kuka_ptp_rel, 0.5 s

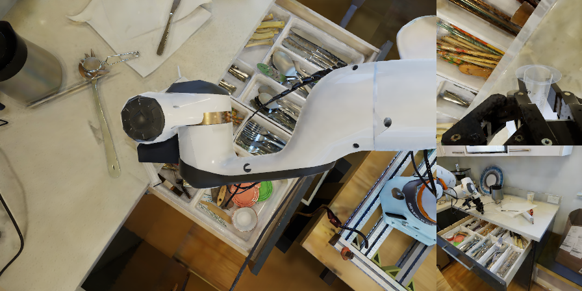R joints 12 35 18 -87 -32 121 95, 669 264 19, 18 -23 -96, 79 61 0, 28. Camera 456 354 749, 10 -13 -99, -77 -64 1

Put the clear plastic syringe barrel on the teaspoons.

PTP_REL {A1 -6.45, A2 -16.84, A3 2.06, A4 -21.43, A5 3.95, A6 8.29, A7 -11.49}
GRIP(0.0)
